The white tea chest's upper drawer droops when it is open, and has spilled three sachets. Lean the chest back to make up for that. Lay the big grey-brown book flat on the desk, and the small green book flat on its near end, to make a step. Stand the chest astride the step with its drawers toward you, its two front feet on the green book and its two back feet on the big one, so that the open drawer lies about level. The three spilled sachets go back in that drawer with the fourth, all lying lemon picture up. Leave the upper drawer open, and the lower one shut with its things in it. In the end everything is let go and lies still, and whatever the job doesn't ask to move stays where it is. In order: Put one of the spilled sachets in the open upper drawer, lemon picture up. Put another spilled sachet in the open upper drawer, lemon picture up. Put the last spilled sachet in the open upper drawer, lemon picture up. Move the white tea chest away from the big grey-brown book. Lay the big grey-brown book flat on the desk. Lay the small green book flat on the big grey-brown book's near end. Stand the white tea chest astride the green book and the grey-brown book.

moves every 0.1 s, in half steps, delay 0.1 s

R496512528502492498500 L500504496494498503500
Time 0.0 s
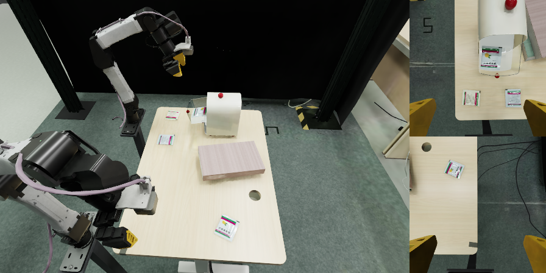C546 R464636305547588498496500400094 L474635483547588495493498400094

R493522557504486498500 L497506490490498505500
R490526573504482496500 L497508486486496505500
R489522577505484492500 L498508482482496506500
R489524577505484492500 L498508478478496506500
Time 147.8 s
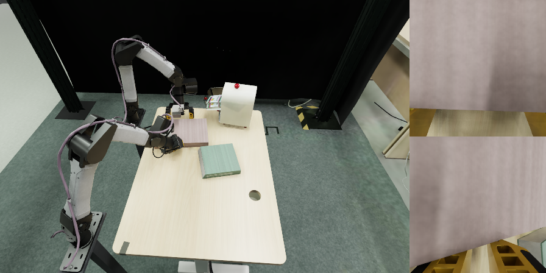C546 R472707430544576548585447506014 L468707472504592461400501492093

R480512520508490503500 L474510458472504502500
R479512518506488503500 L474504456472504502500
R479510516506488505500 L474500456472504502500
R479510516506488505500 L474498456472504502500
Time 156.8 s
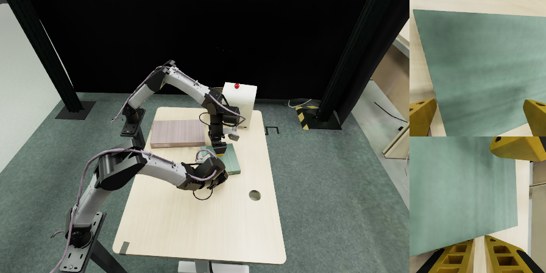C546 R522705390551564558572432512009 L514705421506594466517466408093

R490516523 L501492470
R490516521 L502492474
R490514521 L500492474
R490514521 L500490474
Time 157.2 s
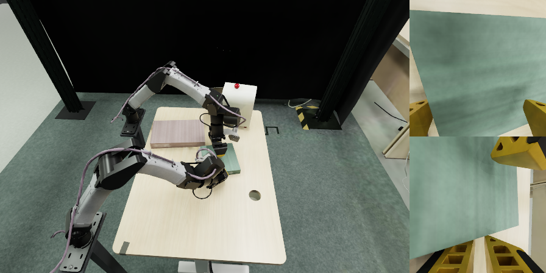C546 R523705390551564557572432512009 L514705421505594467518466408093

R490514519503498506500 L500490474
R490514519503498506500 L500490474
R488512519502496504500 L500492476
R488508519502494504500 L498492478
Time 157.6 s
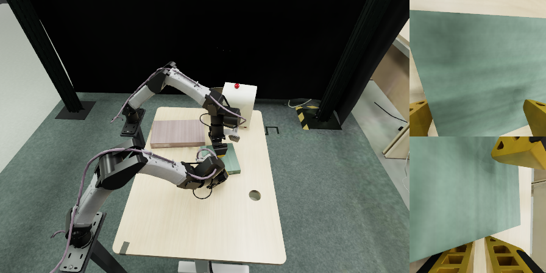C546 R523706390552565556573433511009 L515705421506595469518468407093

R488506519502494502500 L498490480494502501500
R487504517502494502500 L498490480494504501500
R487504517502494502500 L498492480494504501500
R487504517502494502500 L496494482494504501500
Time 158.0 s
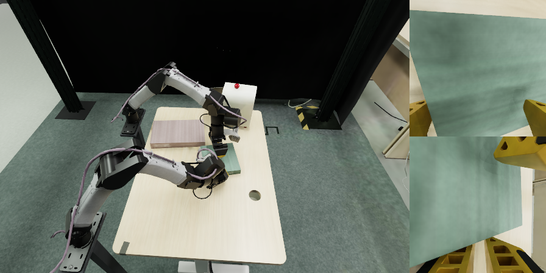C546 R523707390552565555573433511009 L515704420505595469518469407094

R487504517502492502500 L497494484494504501500
R487504517502492502500 L497494484494504499500
R487472517502494502500 L497464484494504499500
R485442517502492502500 L495434484494504501500
R487402517504492500500 L499396484492502499500
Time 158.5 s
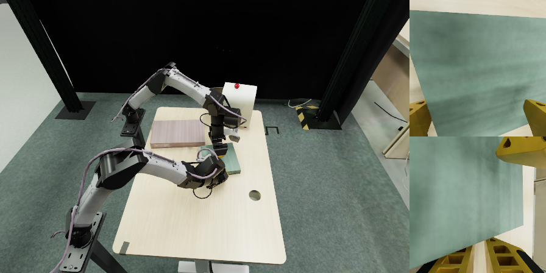C546 R522707389550568554576436512009 L514701420503595470519470406094

R492358521507492493500 L507378485492502495500
R504358526511492485500 L509412487491502493500
R505342532514494479500 L500428496494502495500
R491342539514492481500 L480438506
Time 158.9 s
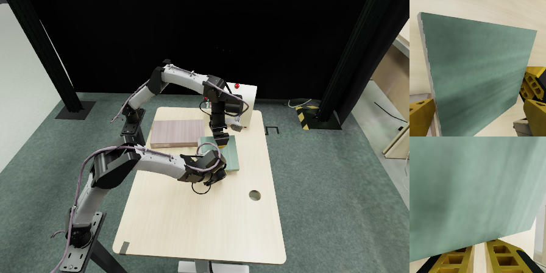C546 R520701389546572551579440513008 L515685419506595469517468407094

R489360539515492483500 L482448504494502501500
R478368548516494481500 L473456514494504497500
R453382562517492483500 L452456528492504497500
R426400577515490485500 L433456542492506497500
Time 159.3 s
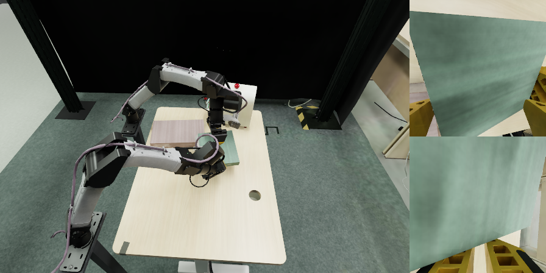C546 R518690391549571551577438512008 L510682422502596471518471406094

R410424578513492489500 L426454545490506495500
R413446568511494493500 L431462534487508493500
R413460564512496497500 L428472532488508495500
R411460564512496497500 L426476532488510495500
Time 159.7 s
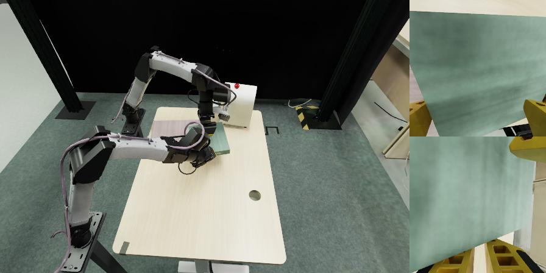C546 R507686400551570550576436511008 L499680431502596472518472406094

R415458561514496495500 L430474530486510495500
R417454561514496495500 L430472530486510495500
R415452561514496495500 L428474530485510493500
R419454559514496495500 L430478526484508495500
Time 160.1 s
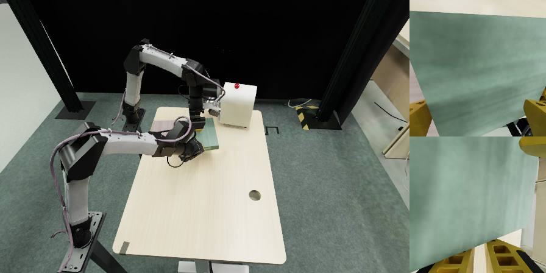C546 R495687408551570549577437511008 L488679438501596473516473405094

R419452561515496493500 L430480528484508495500
R419452561515496493500 L428482528484510495500
R421450559516496495500 L430484526484510495500
R421446559516496495500 L430486526484510495500
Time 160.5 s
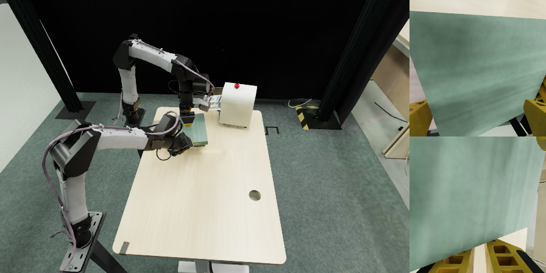C546 R483688415552571547576436511008 L477678446502596474514474405094

R419444561518496494500 L426488528482508498500
R421446559518496494500 L428490524482508500500
R419448557518496496500 L426492524482508500500
R426448552518496496500 L427494518482510500500
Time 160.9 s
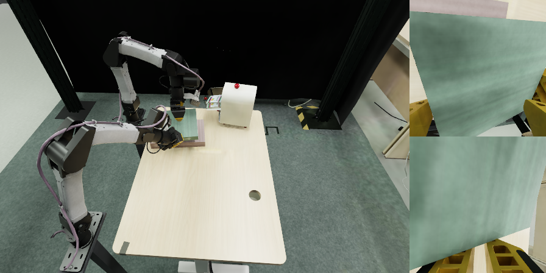C546 R473687423554570546576436509008 L468677453502597474512474404094

R432448550518496496500 L431496516482508502500
R445446543518496496500 L443496509482508500500
R457450538516496497500 L452502502480506502500
R467452535516496495500 L456506498480506502500
